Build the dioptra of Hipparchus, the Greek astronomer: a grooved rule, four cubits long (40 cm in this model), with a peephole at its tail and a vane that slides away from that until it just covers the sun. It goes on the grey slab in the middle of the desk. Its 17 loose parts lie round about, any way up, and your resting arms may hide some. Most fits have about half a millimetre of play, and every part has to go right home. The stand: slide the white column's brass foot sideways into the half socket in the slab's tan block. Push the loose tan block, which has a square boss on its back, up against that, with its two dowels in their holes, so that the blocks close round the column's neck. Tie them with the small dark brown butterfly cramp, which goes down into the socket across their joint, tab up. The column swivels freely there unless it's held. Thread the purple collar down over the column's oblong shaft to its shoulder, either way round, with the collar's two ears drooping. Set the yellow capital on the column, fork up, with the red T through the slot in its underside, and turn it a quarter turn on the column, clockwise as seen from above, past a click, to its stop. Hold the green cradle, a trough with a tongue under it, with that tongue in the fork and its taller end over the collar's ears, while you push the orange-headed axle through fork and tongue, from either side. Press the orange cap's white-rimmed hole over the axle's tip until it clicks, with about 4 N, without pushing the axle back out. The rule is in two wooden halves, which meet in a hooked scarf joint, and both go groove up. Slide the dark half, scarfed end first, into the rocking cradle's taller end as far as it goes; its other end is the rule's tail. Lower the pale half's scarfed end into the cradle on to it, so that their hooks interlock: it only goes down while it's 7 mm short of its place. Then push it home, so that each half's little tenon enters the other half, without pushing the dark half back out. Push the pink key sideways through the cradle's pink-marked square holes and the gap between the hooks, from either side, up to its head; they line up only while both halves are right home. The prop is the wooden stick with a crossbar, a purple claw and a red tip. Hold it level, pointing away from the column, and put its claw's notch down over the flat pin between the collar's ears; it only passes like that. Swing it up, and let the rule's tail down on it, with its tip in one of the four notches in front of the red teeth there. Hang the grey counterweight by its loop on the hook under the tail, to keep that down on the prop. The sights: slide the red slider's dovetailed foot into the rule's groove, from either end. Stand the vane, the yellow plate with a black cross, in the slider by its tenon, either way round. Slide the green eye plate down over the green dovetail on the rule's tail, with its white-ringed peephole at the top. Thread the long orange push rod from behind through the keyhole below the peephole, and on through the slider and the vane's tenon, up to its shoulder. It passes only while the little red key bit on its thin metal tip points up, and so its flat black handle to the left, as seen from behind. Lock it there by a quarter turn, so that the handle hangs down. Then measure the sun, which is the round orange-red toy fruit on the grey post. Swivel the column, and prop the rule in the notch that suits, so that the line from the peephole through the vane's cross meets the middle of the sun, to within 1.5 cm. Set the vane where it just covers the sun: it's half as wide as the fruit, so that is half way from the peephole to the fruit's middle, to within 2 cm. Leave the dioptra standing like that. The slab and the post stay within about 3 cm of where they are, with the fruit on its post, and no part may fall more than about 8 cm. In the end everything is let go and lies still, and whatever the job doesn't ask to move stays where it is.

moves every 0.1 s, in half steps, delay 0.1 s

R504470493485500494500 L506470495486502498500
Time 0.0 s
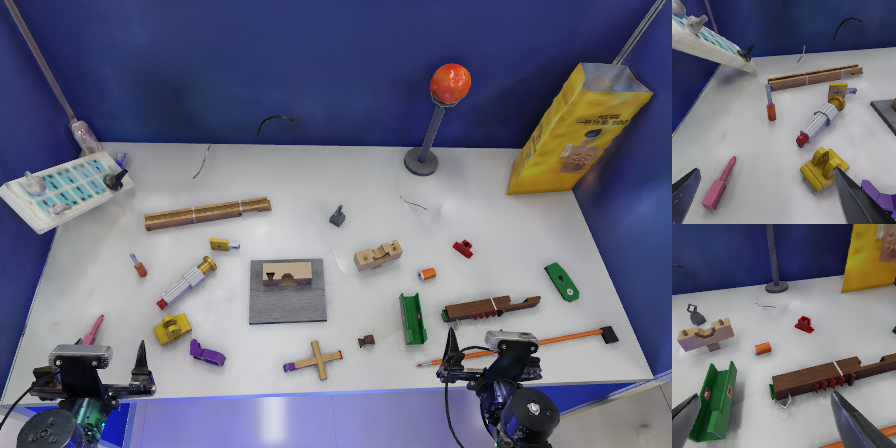C557 R570681318493528596599511503088 L422684309496527596600505503088

R510442486472498490500 L512440489471506498500
R513422485464498487500 L517418491468508497500
R513432485460496488500 L519428493464508496500
R512436489457494489500 L520436497459508496500
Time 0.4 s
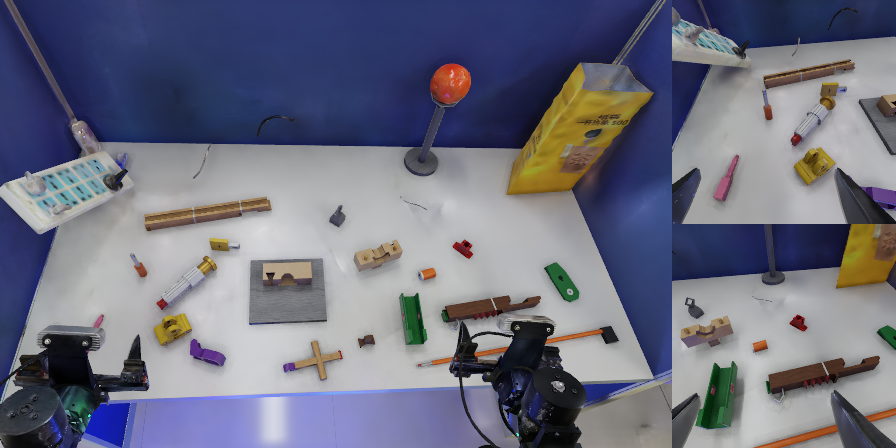C557 R571668316495547588600506503088 L425670307500545589600504498088

R511434491457494489500 L518436501459508496500
R510436495456492493500 L520442504459508496500
R512438495457492496500 L521444506459506496500
R506468493471494498500 L514470502474504496500
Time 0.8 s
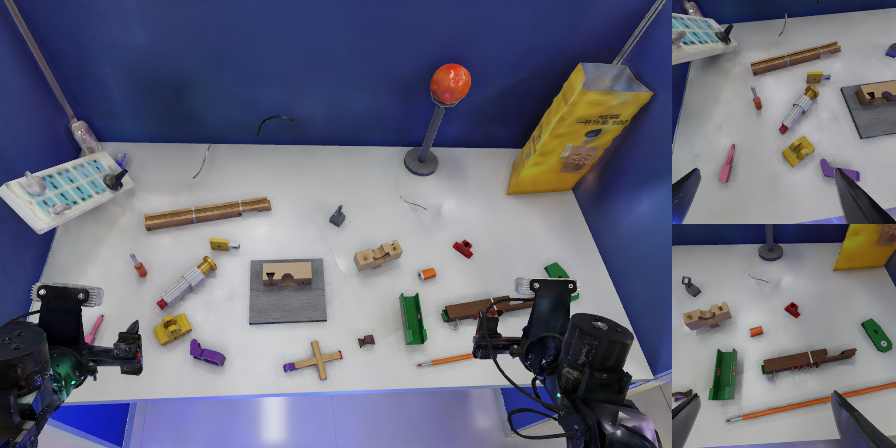C557 R574654317495568573600502505088 L428656309504566575600501493088

R498494491488496499500 L506494495488502499500
R498506493 L500506492
hold
hold
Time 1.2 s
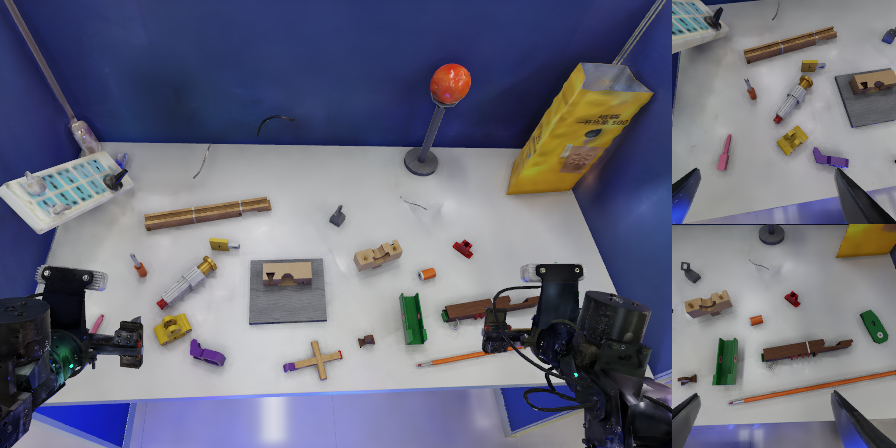C557 R574653316494572569600502506088 L429656308505570571600500492088

hold
L506502516494482479500
L509510532485464460500
L513516541480452448492
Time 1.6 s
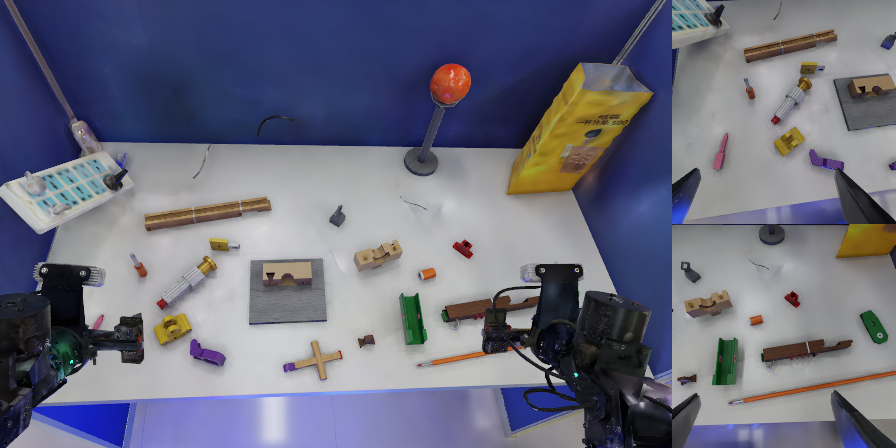C557 R574653316494572569600502506088 L429657311506573568599490502088

L514516544480448446492
L514516544482444449491
L512520543479444450495
L512524543479442452493
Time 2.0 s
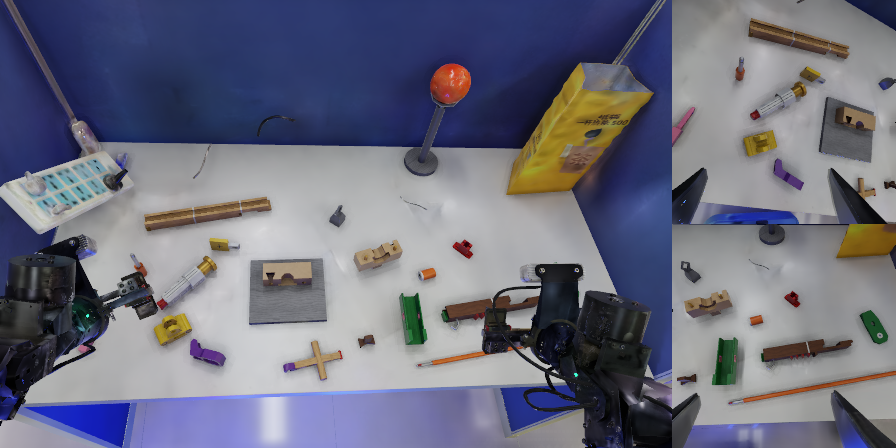C557 R574653316494572569600502506088 L432661319509580559585463537077

L512526543478442454495
L512528543478440456493
L515530542478440456500
L513534541479438458494
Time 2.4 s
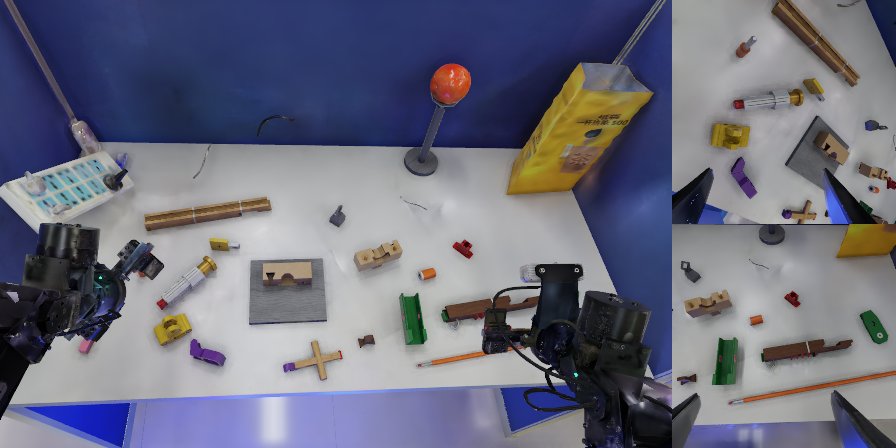C557 R574653316494572569600502506088 L435667327511586550553452570069

L513536539478438460500
L513540539476438462494
L513542539475436464495
L512546537475436465500
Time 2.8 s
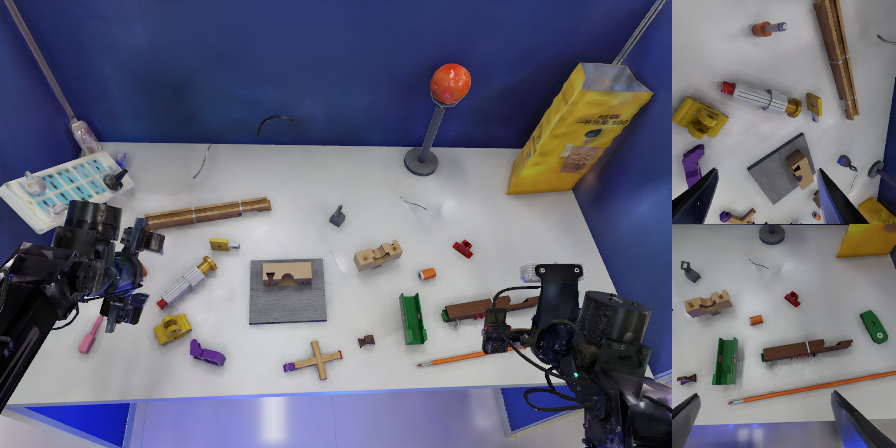C557 R574653316494572569600502506088 L438674335514590541511457590062

L513546535474434467500
L514550531474434469500
L512552531473432471500
L513556527472432473500
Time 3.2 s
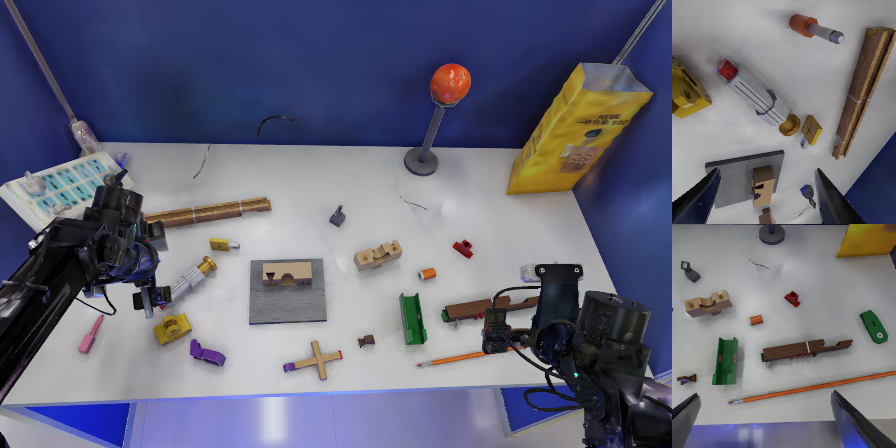C557 R574653316494572569600502506088 L440684342516594531467475591061

L513558527472432473500
L512562522472432475500
L513562520471432477500
L507538511481454486500
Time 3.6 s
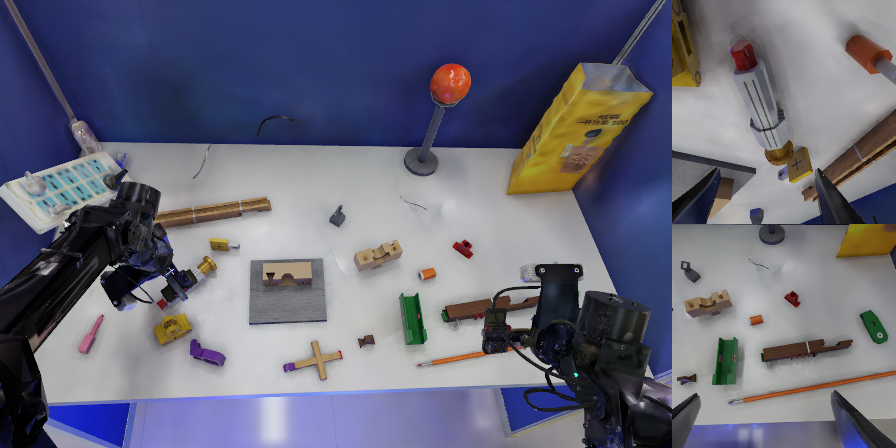C557 R574653316494572569600502506088 L442696348519596522430497571061

L504514501492478493500
L502498499499494498500
L501498496
L501500496
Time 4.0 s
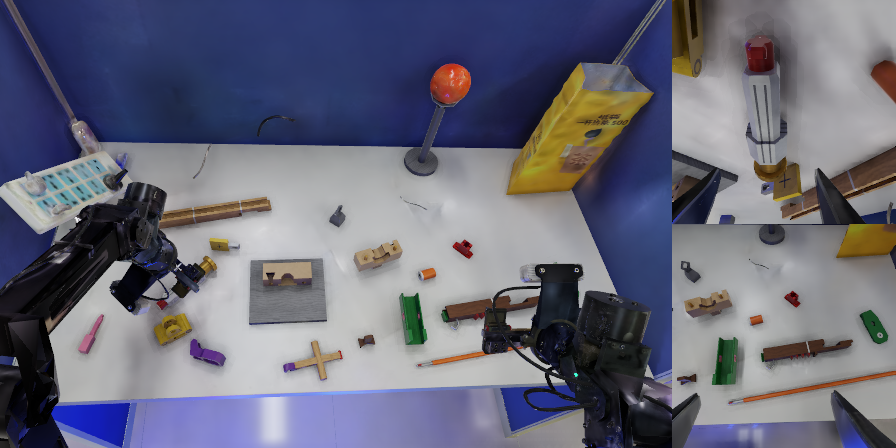C557 R574653316494572569600502506088 L442697349519596521424501564061

L501500496
L501498496
L501500496
L501500496
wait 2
L506518502
L511536505499502502500
L512546510
L510546509
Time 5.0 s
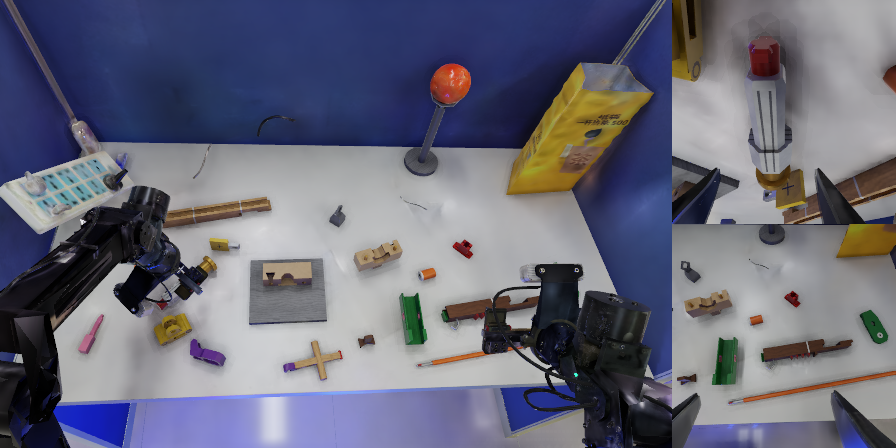C557 R574653316494572569600502506088 L444702349520596520424502565061

L505536510
L501528511
L500516508
L497510503
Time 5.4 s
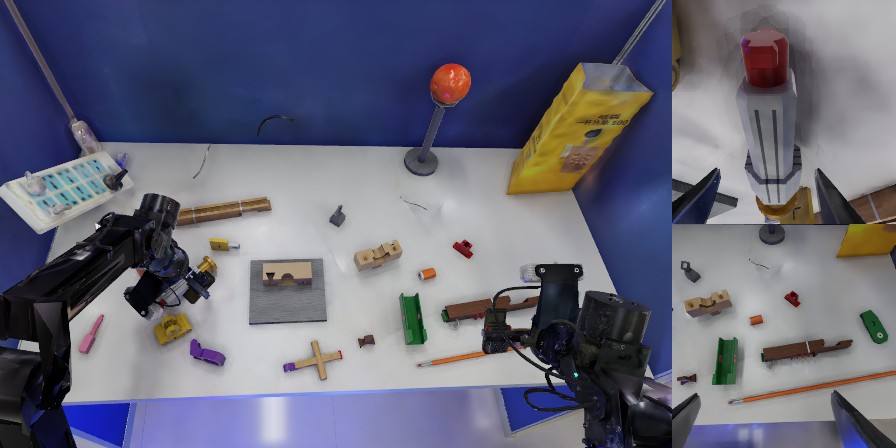C557 R574653316494572569600502506088 L445706350520596520424502565061

L497506503501500502462
L498506501499500502462
L497504503499500502475
L498506501499500502490
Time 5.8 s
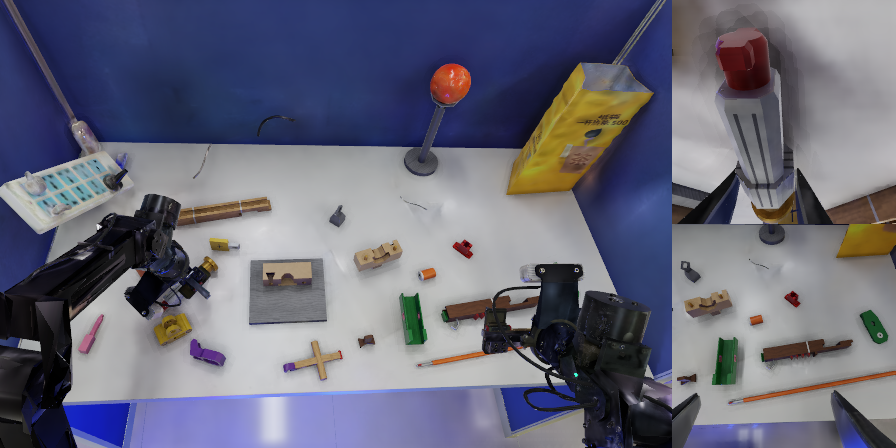C557 R574653316494572569600502506088 L445707350520596521424501565034

L498506499499500502489
L498504499499500502489
L498472501
L498440499
L500446500
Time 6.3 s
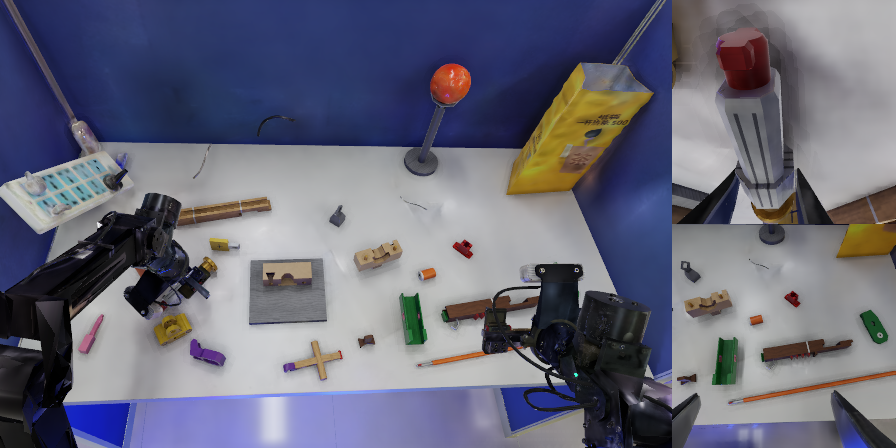C557 R574653316494572569600502506088 L444704349518597518424502565034

L503462505
L503484505
L503486505
L504484507
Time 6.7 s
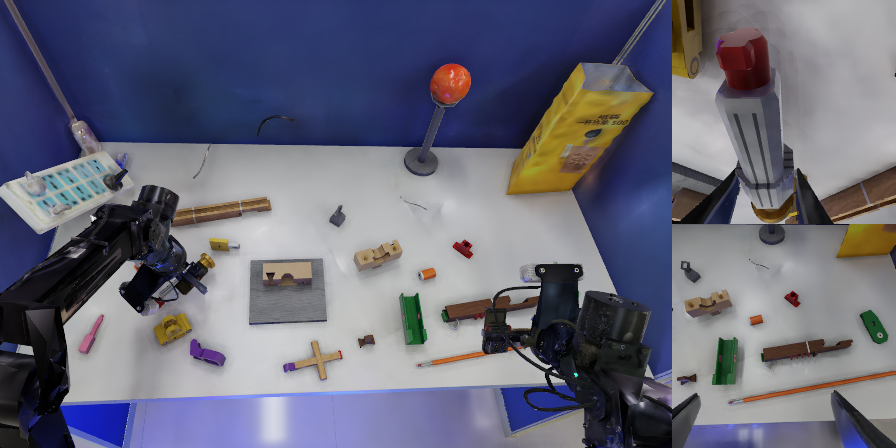C557 R574653316494572569600502506088 L444701349518597518424502565034

L504486507
L503488505
L501490504
L501494502
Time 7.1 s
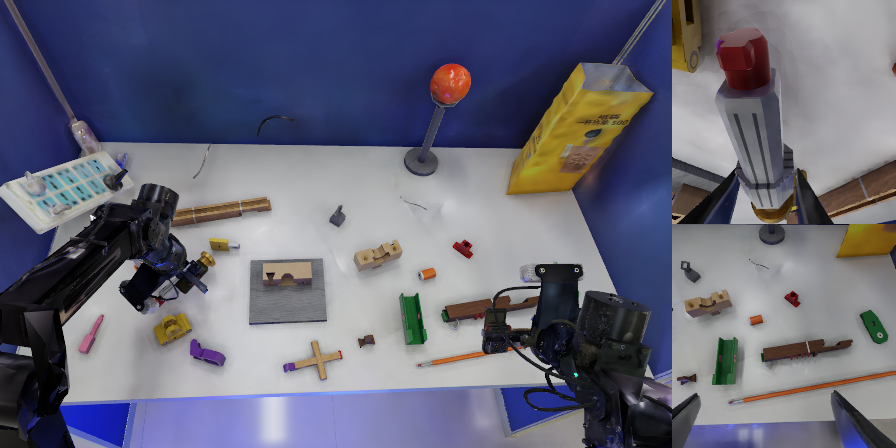C557 R574653316494572569600502506088 L445700350518596519424501565034

L501496502
hold
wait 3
R463506520507476504500 L515496490508522517490
R427512541516454509500 L531494480513542533490
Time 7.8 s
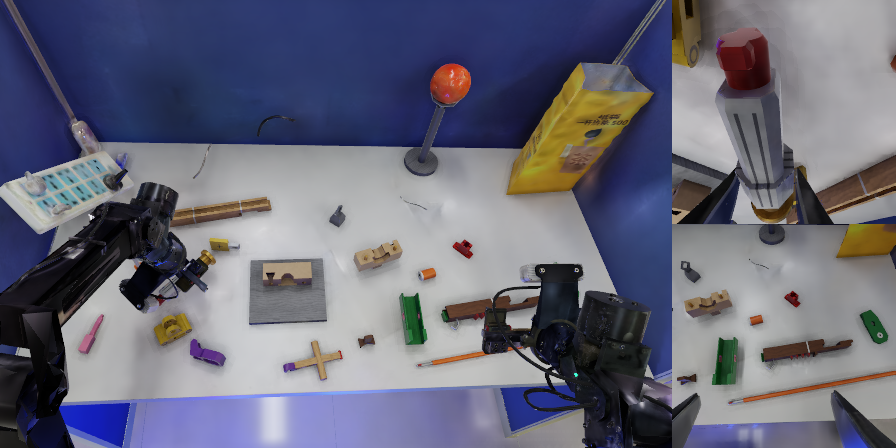C557 R573654316492572569600502509088 L445699350517596521426499567034

R400510548524440511500 L540490472516556544490
R396502542528438512500 L533490472517558549490
R396498528530436511500 L524484476518558551490
R395498517532436512500 L521480477520556554490
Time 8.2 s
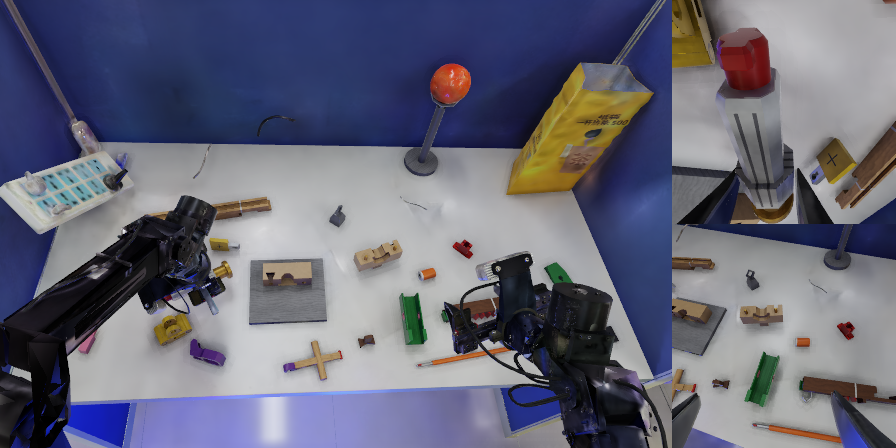C557 R554658323460561568588506546088 L455697344501596528459475588034

R433494509522458509500 L521476477520556554490
R471488506513482504500 L519472477521554556490
R531486501497518497500 L519466477521554556490
R572486496483542493500 L517460478522552559490
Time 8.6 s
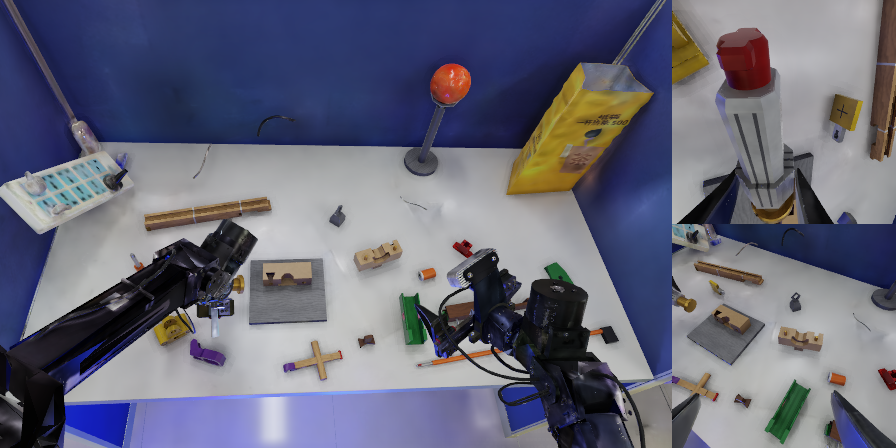C557 R548657323449555566581504559088 L461692337486590541502459591034

R597486483476558491500 L517456478524550559490
R600490471474562490500 L515452477526550562490
R598490456474562490500 L521458485527548562490
R597490445476562491500 L526464495529546563490
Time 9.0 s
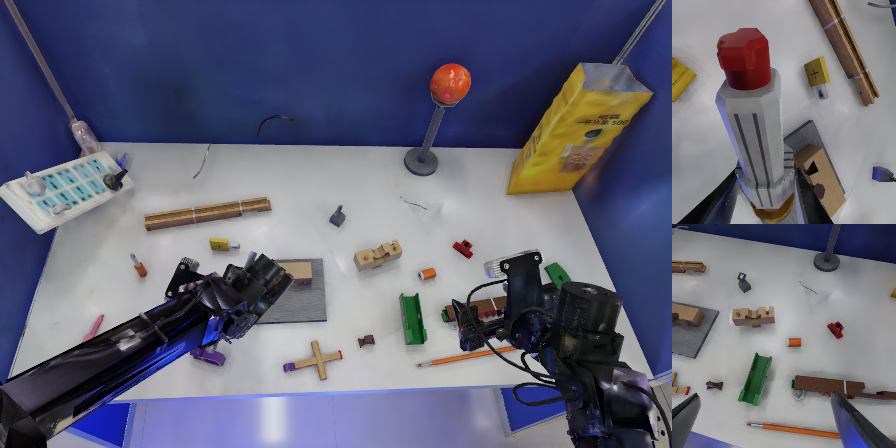C557 R566654320480568571597503524088 L468685332477577559546456577034

R559496461485540495500 L542486512531542565490
R524500482492518500500 L552502528532540568490
R503500497 L559528532533536570490
L563538533533532570490
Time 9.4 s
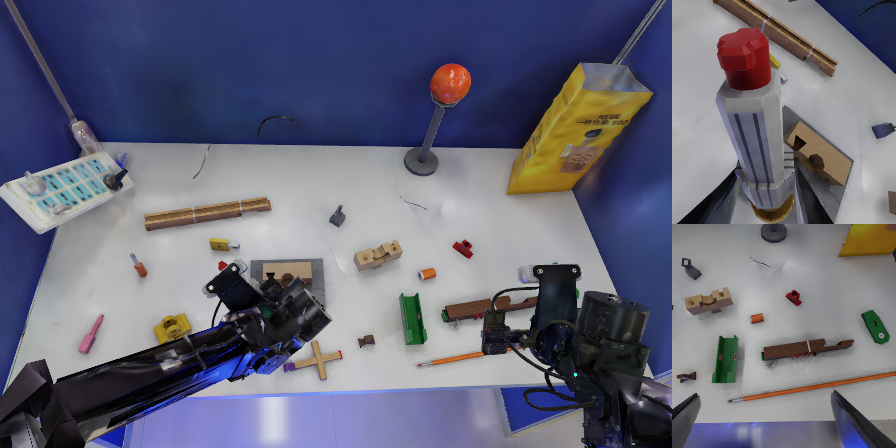C557 R574654315494573568600502507088 L479688334473558577580469552034

L559546519534526575490
L554548508534520575490
L523524519528508554490
L499500537518498530490
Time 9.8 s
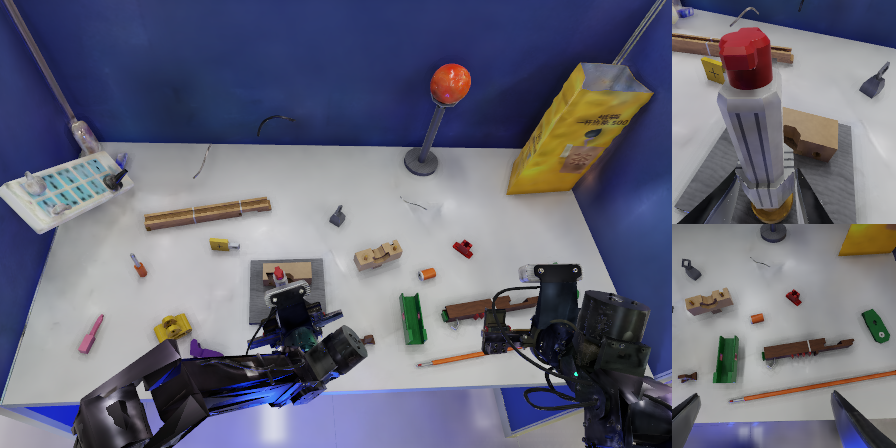C557 R574653315494573569600502507088 L491699336470533590594497533034

L489498530507496512490
L488498511505496510490
L492498498504496507490
L490498497505496506490
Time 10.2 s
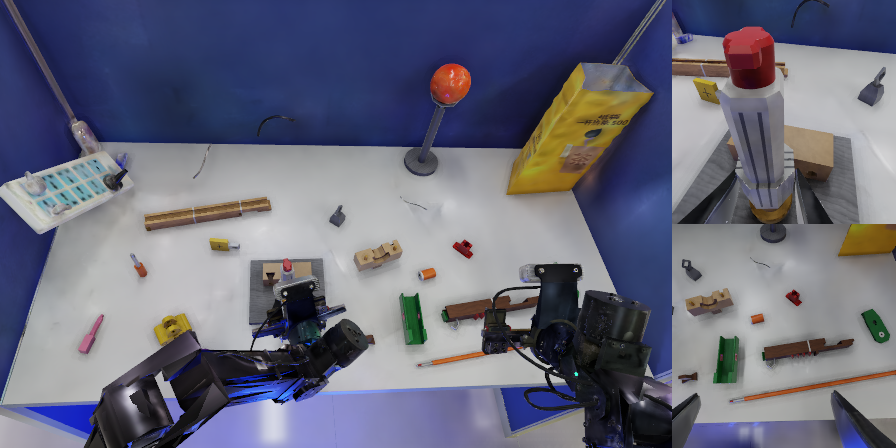C557 R574653315494573569600502507088 L491699341469531590595499532034

L488498497505494506490
L488498497505494506490
L488498497505494506490
L492498498503496505490
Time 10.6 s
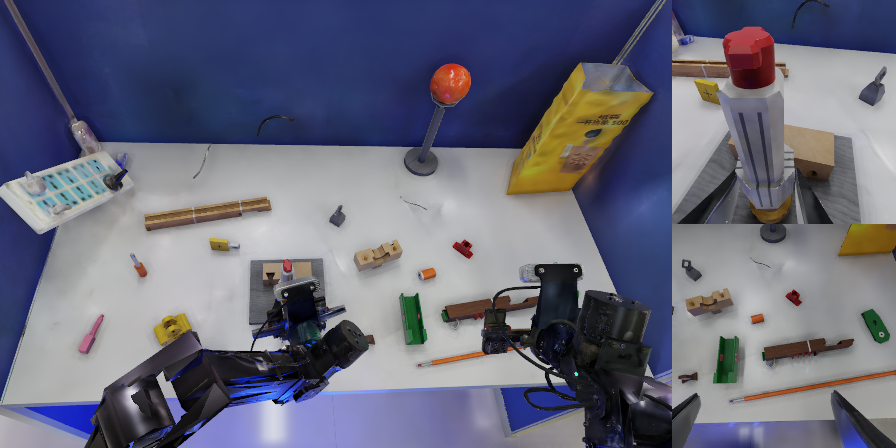C557 R574653315494573569600502507088 L490699341468530590594500533034

L494498498
L496498499
hold
hold
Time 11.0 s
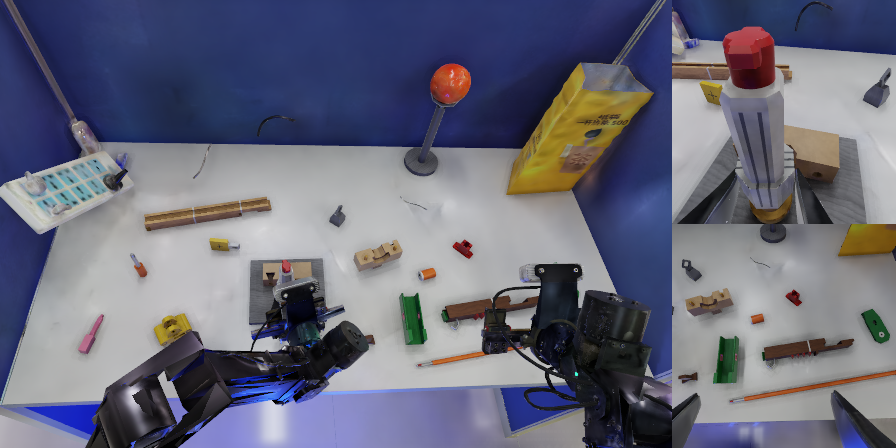C557 R574653315494573569600502507088 L490698341467529590594501534034

hold
hold
L502500501502500501490
L504502501
L504502507
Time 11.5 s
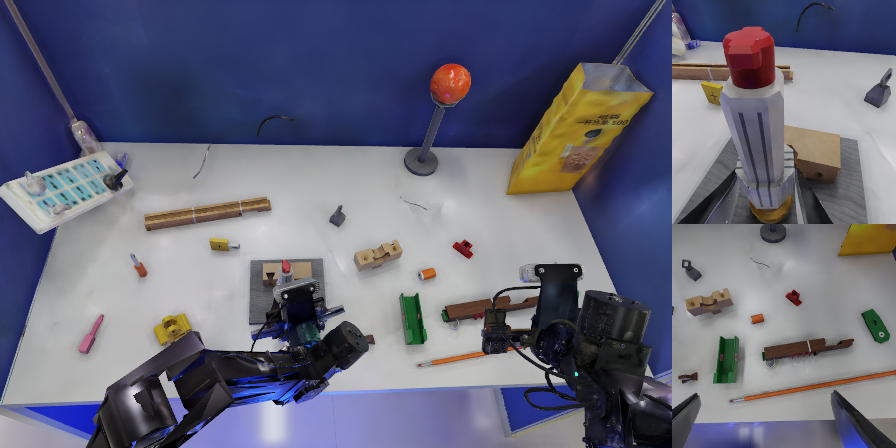C557 R574653315494573569600502507088 L490699341466528590594501535034

L502500515
L502500521
L503500524
L508500517
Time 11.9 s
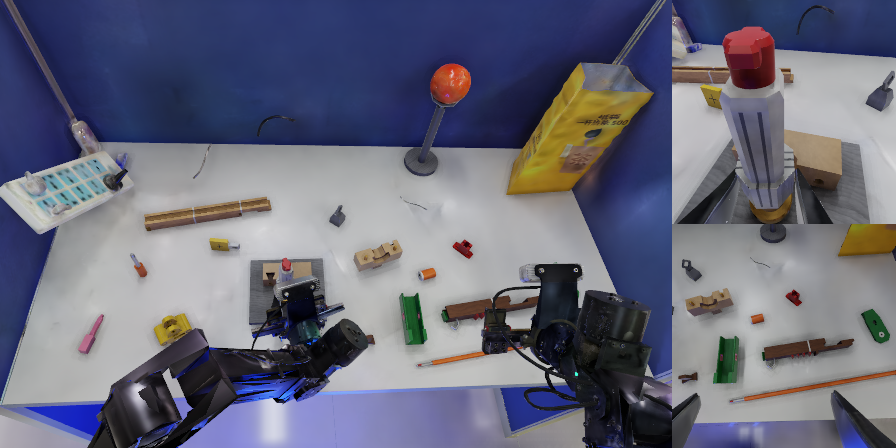C557 R574653315494573569600502507088 L489699343465526590593502536034

L508500515499504496490
L507500519499504496490
L507500519499504496490
L505500518
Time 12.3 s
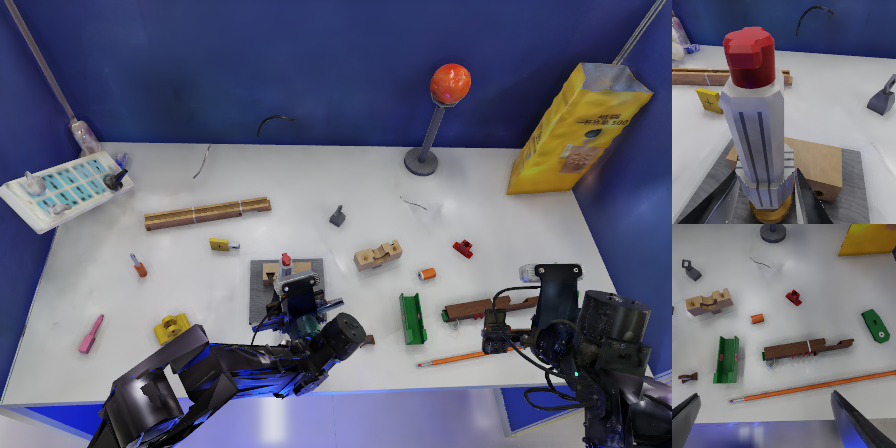C557 R574653315494573569600502507088 L489699345466527590594502535034

L503498520501502496490
L501496517
L499496512
L499498510
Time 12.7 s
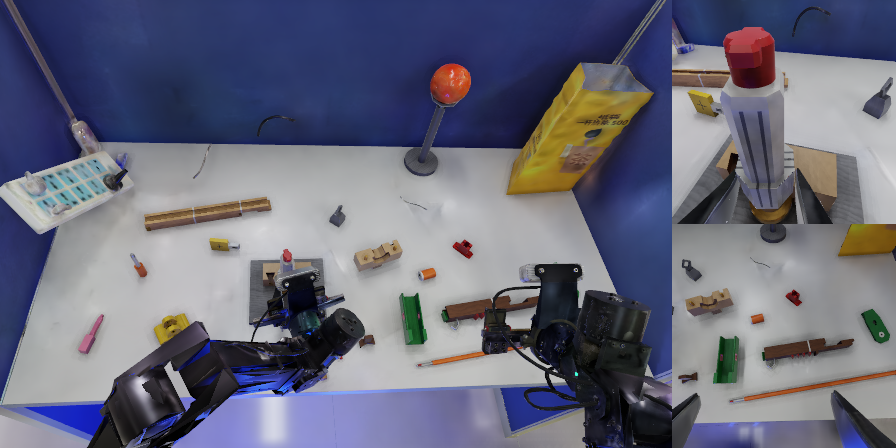C557 R574653315494573569600502507088 L490699347467527591594501534034

L498498508
L498498508
L498498506
L498498506
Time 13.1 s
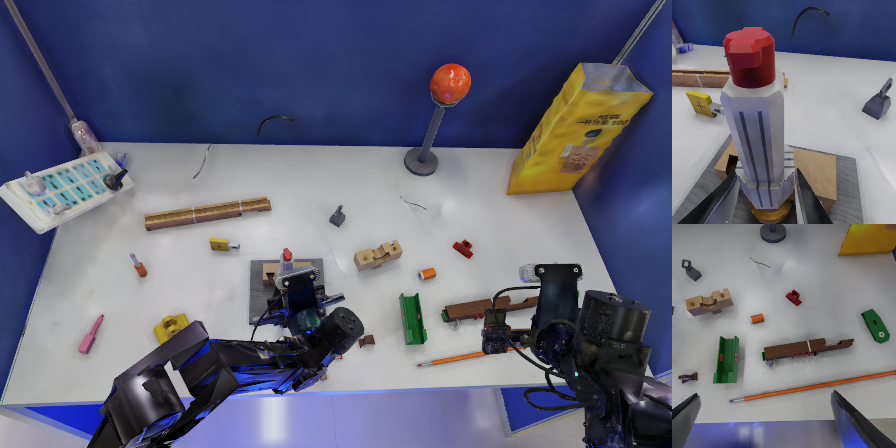C557 R574653315494573569600502507088 L490699347467527591594500534034

L499498504
L499498504
L499498504
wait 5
R498500527489482482494 L500500500
R496500555475464464494 L501500498500500500490
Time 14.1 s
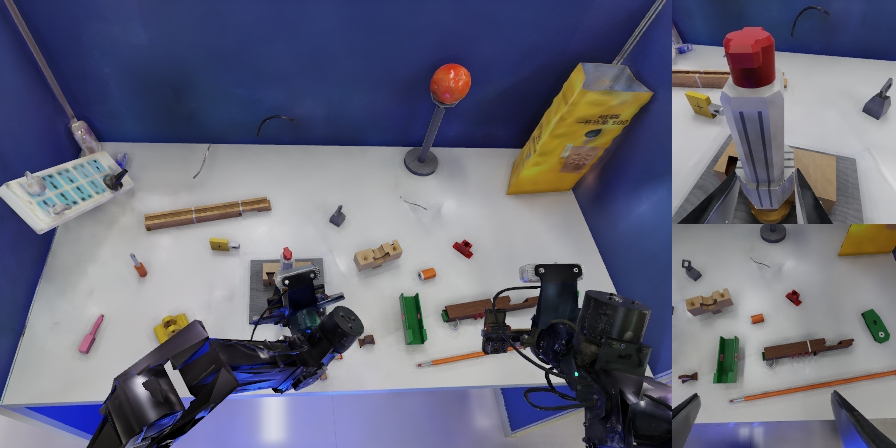C557 R574653317493574567600500509086 L490699347468527591594501534034

R493510573470454454490 L501500496500500500514
R490514570470450452493 L501500496500500500512
R483522570470448452491 L504504495498502501509
R479526571470446452494 L514512487495508503500
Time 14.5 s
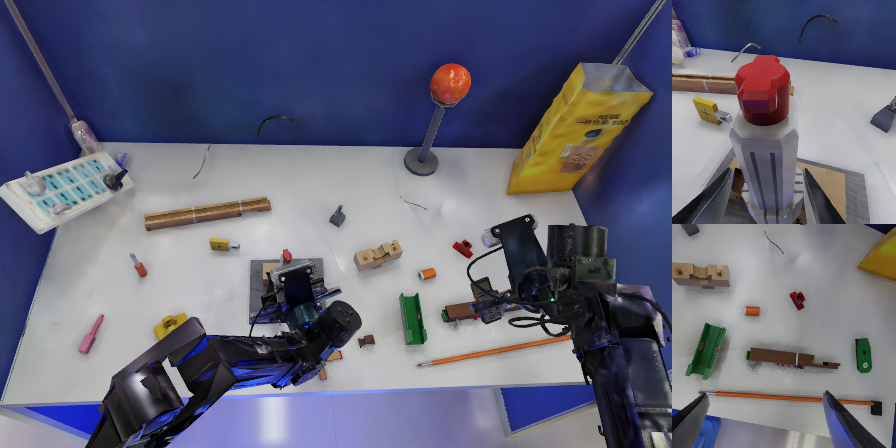C557 R571656331499587549589478541074 L488697349464525590593499537045

R474536567470446452491 L521508473495508503500
R470540566472444454493 L522504461496508501500
R463546562471444456491 L522494446
R459550561471444456494 L521488437
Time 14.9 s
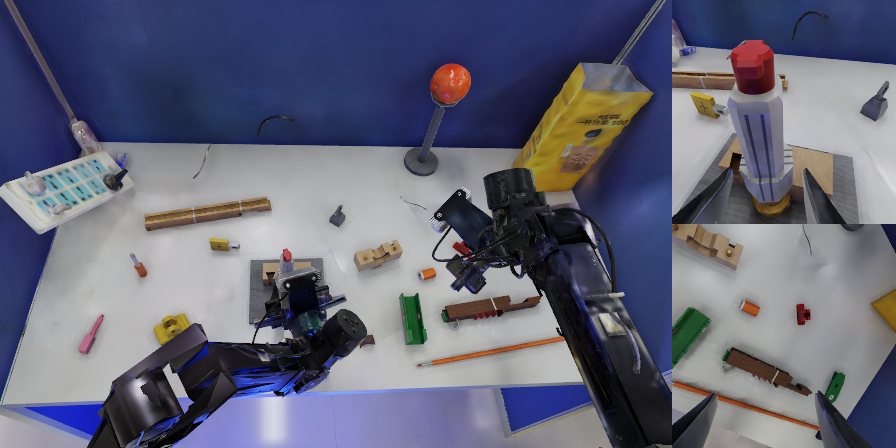C557 R565664345510594534561467573063 L491697344467526591594500534045

R454556555471442456493 L514494454
R454562551471442456495 L504500480
R449566545469442457500 L497504497
R446568540469440457500
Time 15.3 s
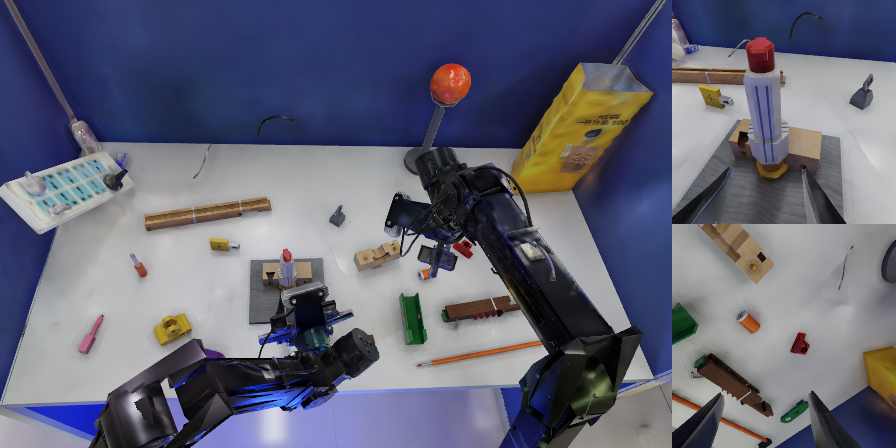C557 R555676356524594523522472593056 L493696338468526591594500534045

R443572531469440457500 L501502496
R442574527471440458500 L501502496
R442580520469440457500 L499502496
R443582517469440457500
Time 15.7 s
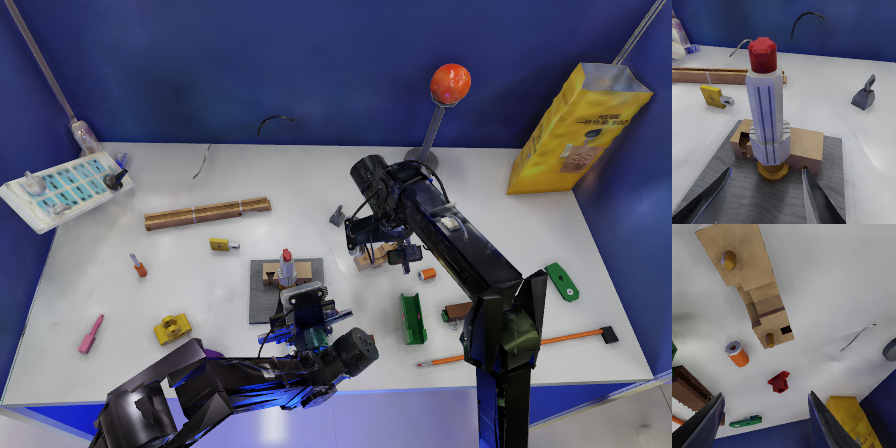C557 R543692362539590518480489597056 L493696338467526591594500534045

R467548505479462471500
R495512496490484485500
R511488499498496493500
R511490497
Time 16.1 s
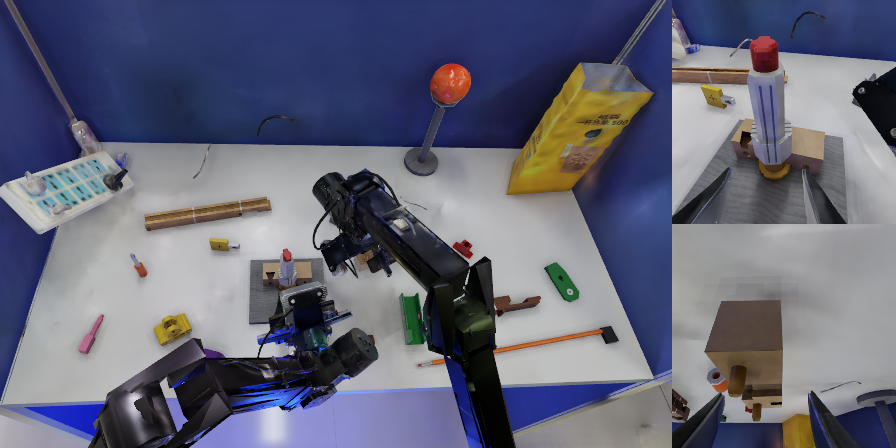C557 R538699363546587518464500593056 L493696338467527591594501534045

R507494496
R506494495
R503494497
R502496499
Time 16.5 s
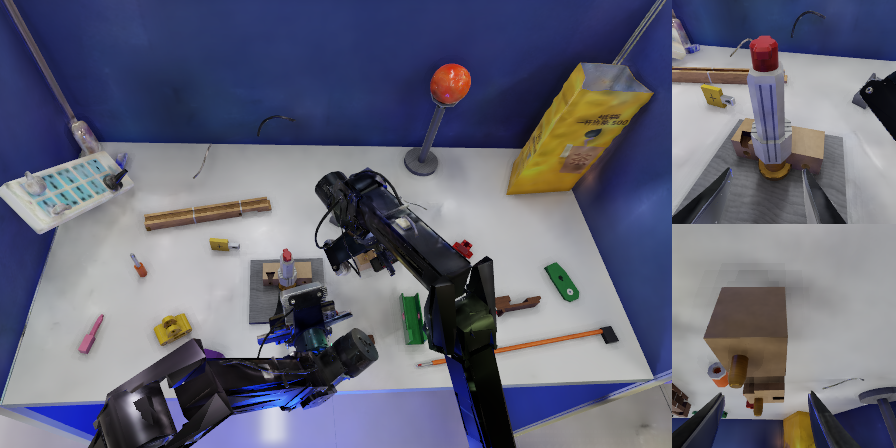C557 R540698363547587517464502593056 L493696338467527591594501534045

hold
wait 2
R510514503
R519530508
R521538513502502501500
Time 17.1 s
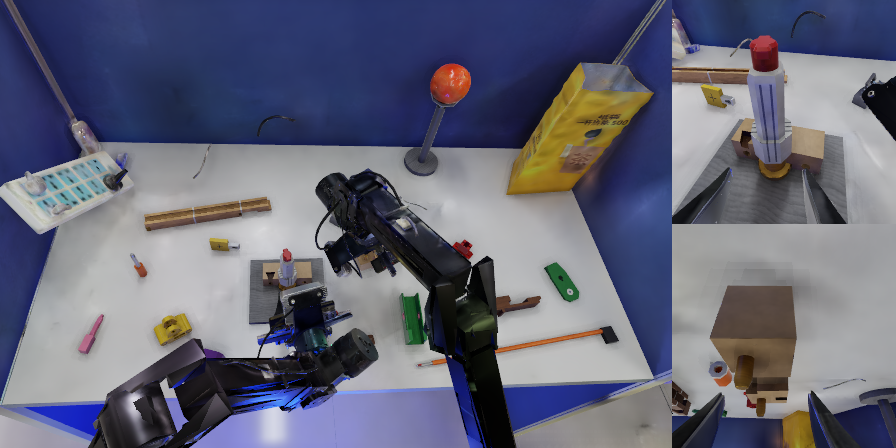C557 R541701363548586517463503593056 L493696338467527591594501534045

R521536514
R515528513
R510524509
R507518506
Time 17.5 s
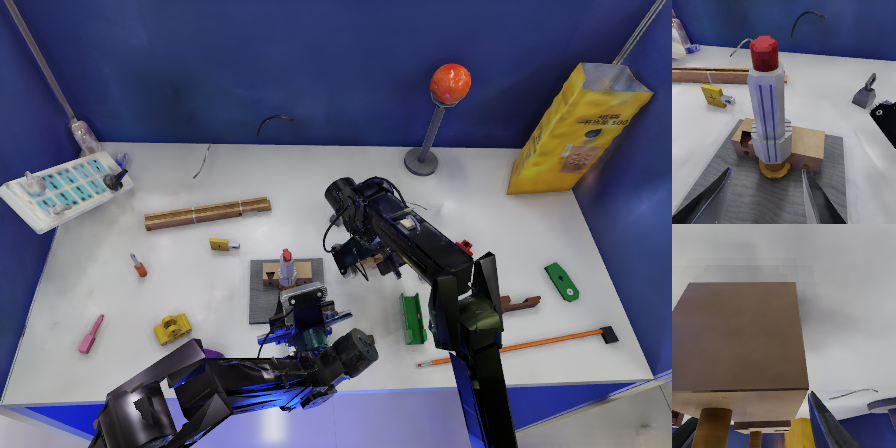C557 R544705365547586517464501593056 L493696338467527591594501534045

R505514504
R502510501501500498463
R502510501501500498463
R502508501500500500476
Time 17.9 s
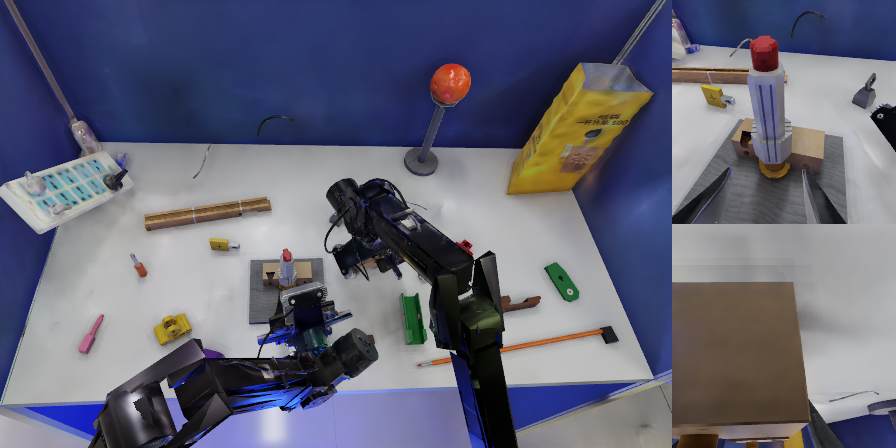C557 R545706365548586518464501593030 L493696338467527591594501534045

R500506500500500500490
R500506500500500500490
R500506500500500500490
R500474500
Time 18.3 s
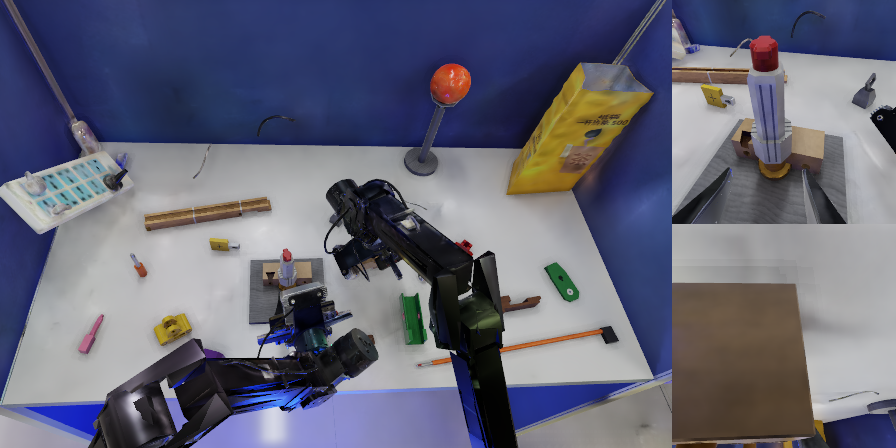C557 R545706365548586518463501593030 L493696338467527591594501534045

R501442498
R501446498
R502466494
R501484496
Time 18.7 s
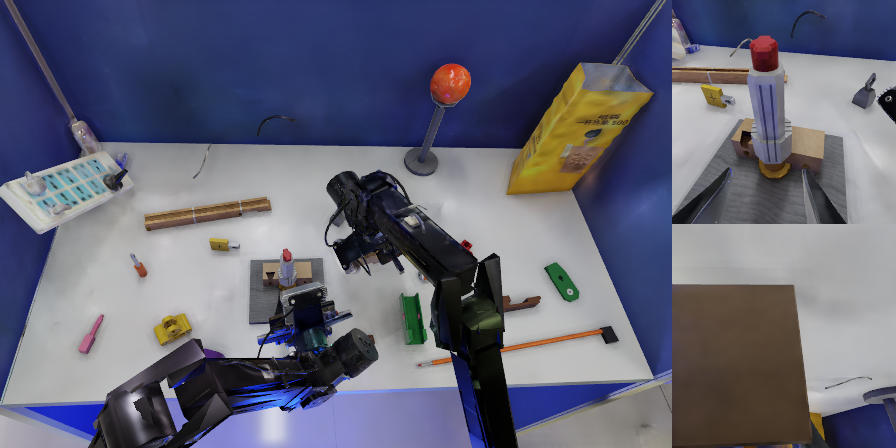C557 R545700365548586518464501593030 L493696338467527591594501534045

R501486498
R501486498
R501486498
R500488500
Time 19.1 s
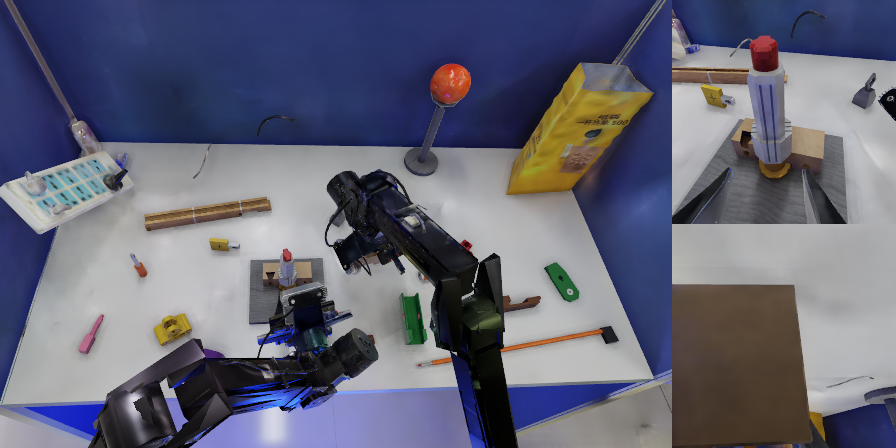C557 R545700365548586517464502593030 L493696338467527591594501534045

R500492500
hold
hold
hold
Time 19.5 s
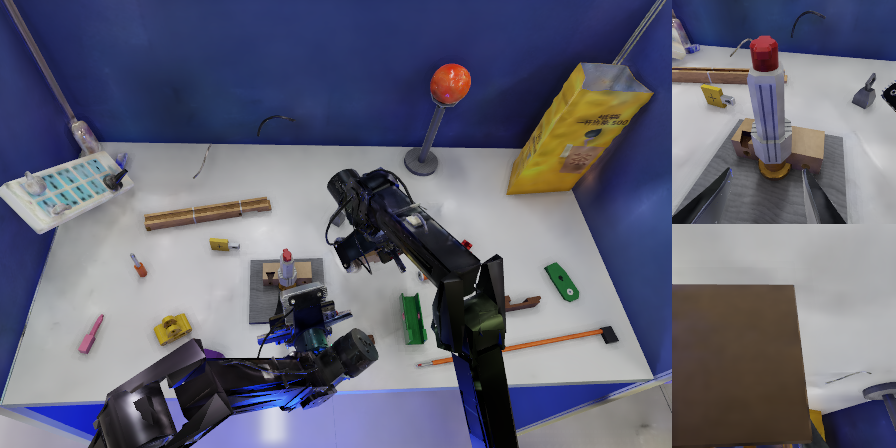C557 R545699365548586518464501593030 L493696338467527591594501534045

hold
R481512480489488524490 L476464495487502502500
R461524461478476546490 L451428490474506503500
R442522458478466560490 L429416479468508501500
R435518460483462564490 L418434467465508504500
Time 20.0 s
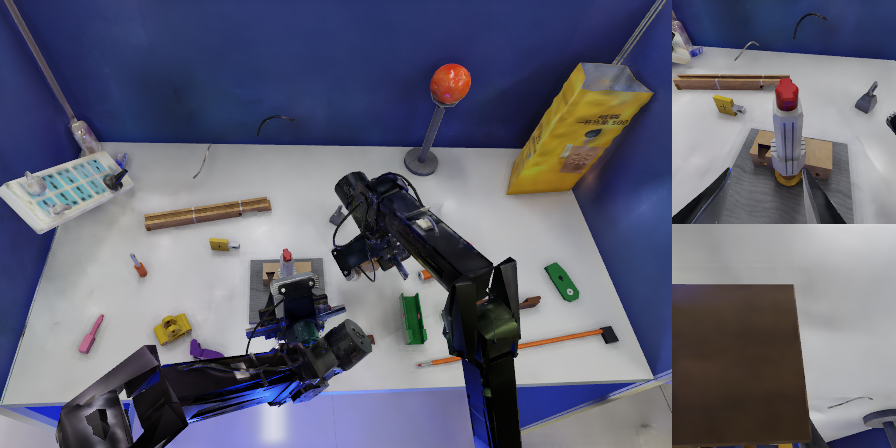C557 R540701358526596512453502589030 L485683336470536588595503531045

R431508457489458566490 L408454465463508506500
R430496456495456567490 L401460469462508503500
R430484456501454567490 L395468481463508499500
R430478456505452566490 L395472488463510499500
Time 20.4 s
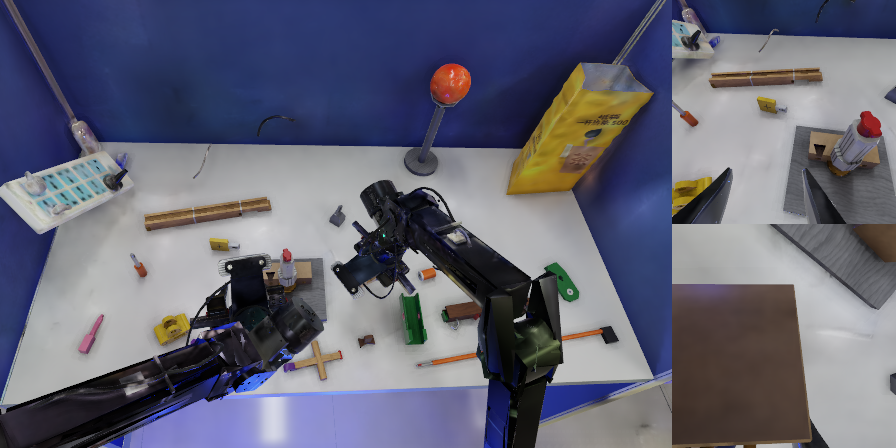C557 R529701348485599507436485575030 L466673330473555579596508526045

R433468451512452566490 L396474484465514498500
R436460448516454565490 L398474478468520495500
R443450448520454566490 L404472463475524493500
R446446444524454566490 L412468453480528490500
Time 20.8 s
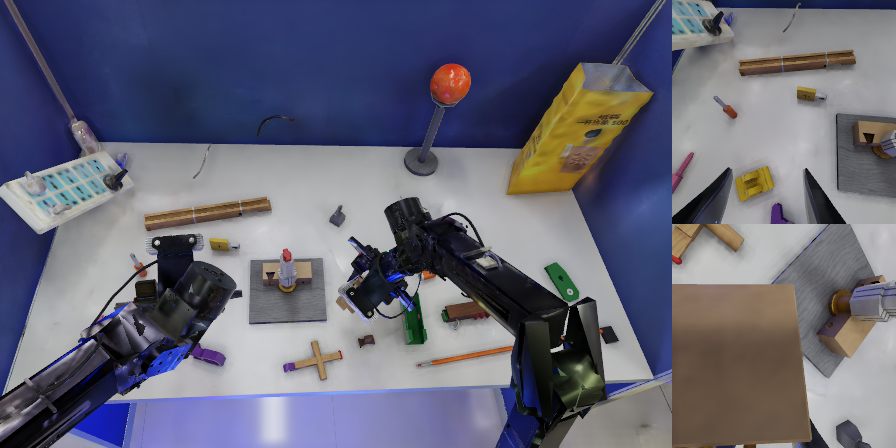C557 R520696338448585504429454554030 L445665326482569570598507518045

R454440438528454567490 L426466439488532490500
R460436436531456565490 L436464427496536493500
R468430430533458566490 L476472439505544491500
R476428426535460567490 L511478457509548490500
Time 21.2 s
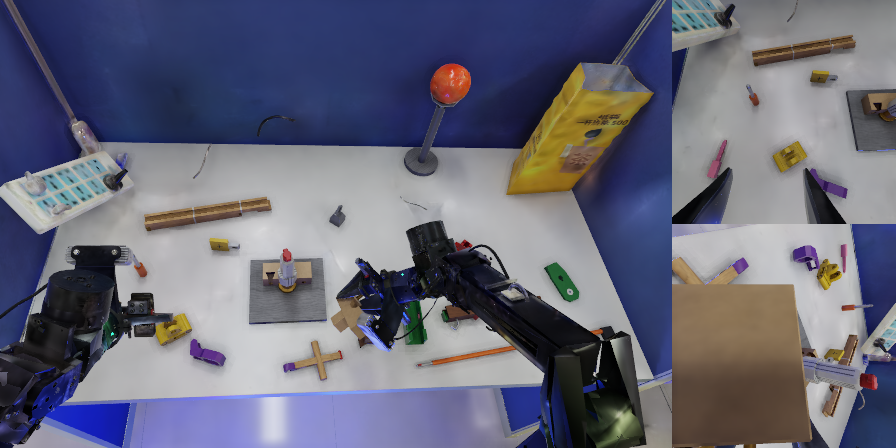C557 R514686325420560499442423526030 L431657314499570571600500501045

R482450455524474547490 L565498505508550486500
R486472483512486524490 L598508542509548484500
R492488500505494510490 L618516554508544481500
R494490498502496509490 L621512548510542480500
